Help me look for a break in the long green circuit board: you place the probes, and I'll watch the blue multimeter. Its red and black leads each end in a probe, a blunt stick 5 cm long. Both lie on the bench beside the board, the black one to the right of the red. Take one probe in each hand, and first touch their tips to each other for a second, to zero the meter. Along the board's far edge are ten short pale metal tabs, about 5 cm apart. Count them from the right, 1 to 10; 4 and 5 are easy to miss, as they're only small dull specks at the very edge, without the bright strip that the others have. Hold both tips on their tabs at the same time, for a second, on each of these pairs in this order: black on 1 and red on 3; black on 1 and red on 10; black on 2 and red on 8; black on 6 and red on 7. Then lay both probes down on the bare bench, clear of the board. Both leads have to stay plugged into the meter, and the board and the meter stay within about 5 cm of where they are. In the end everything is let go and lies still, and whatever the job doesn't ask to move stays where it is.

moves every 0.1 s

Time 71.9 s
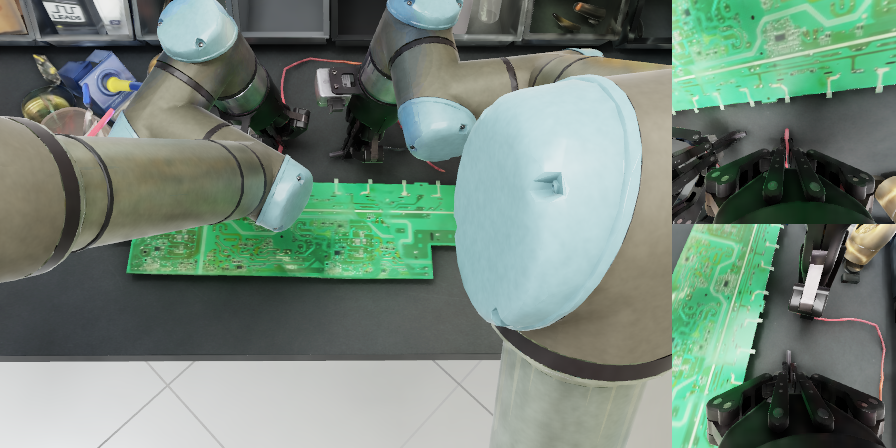C563 R503708385476597504486493599013 L478708391521596520403517519012

R500501499499500500524 L499500500500500500525
R500502499500500500511 L499500500500500500513
R500502499
hold
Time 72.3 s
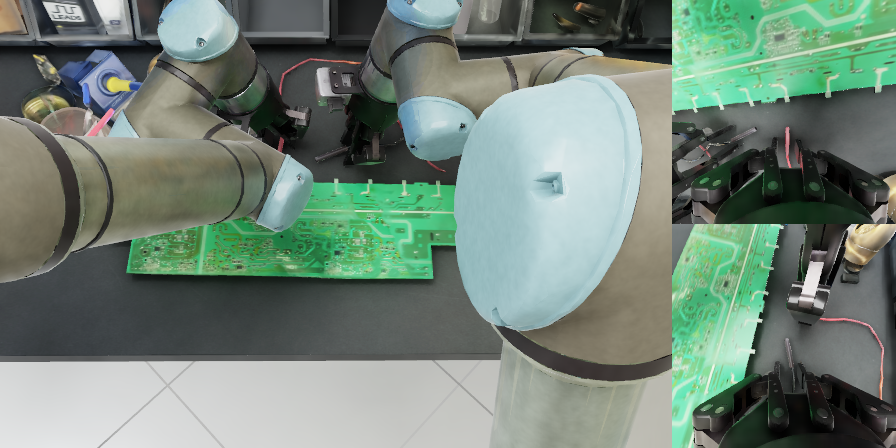C563 R503708385476597504486493599030 L478708391521596520403517519031

hold
hold
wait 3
R500495500500500500515 L500496500500500500515
R500490500500500500515 L500491500500500500515
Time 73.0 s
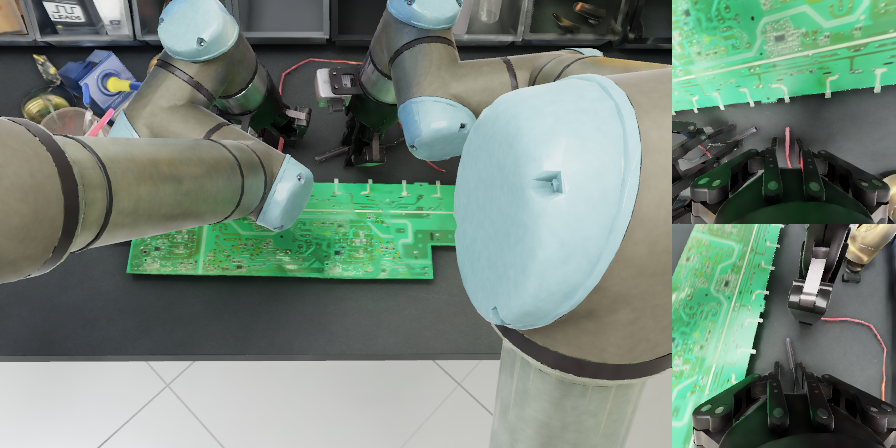C563 R503708385476597503486493599037 L478708391521596520403517519038

R501484500500500500515 L499485499500500500514
R501481501 L499483500
R501486501 L499488500
R501486502 L499488500
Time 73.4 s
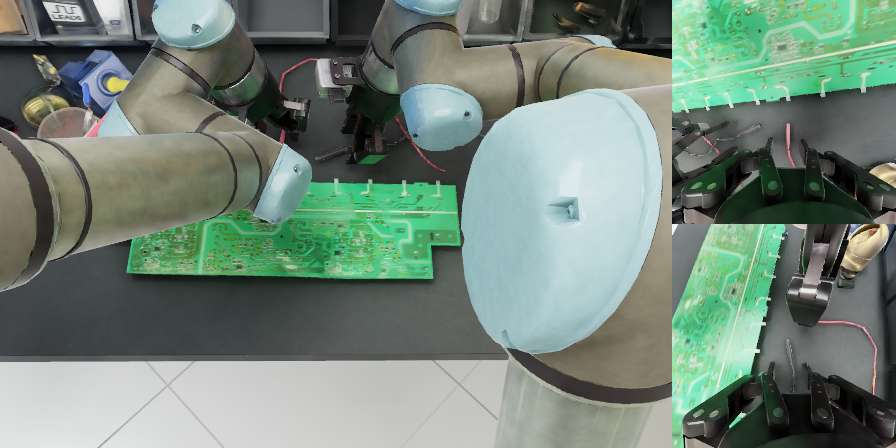C563 R503703384476597503486494599045 L478703390520596520403517519046

R502485502 L499487499
R502485502 L499488500
R502485501 L499488500
R502485501 L498487500
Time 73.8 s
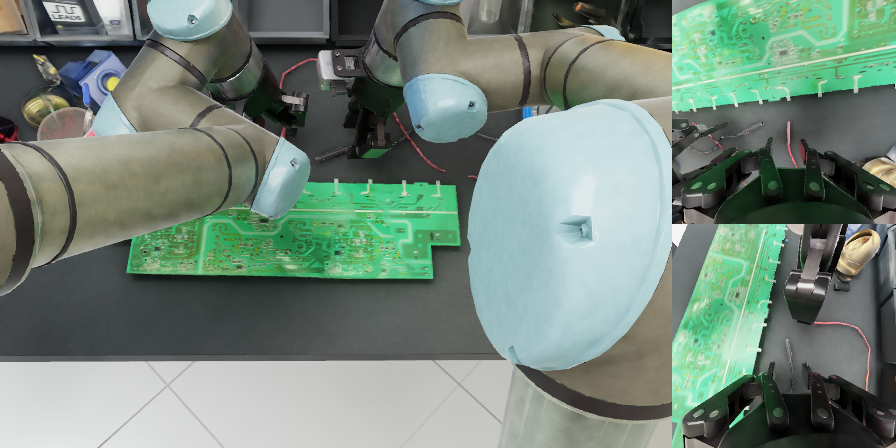C563 R504699384476597503486494599045 L477699390520596520403517519046

R502486502 L498487499
R502486502 L498488500
R503484501 L498487499
R502486501 L498489499
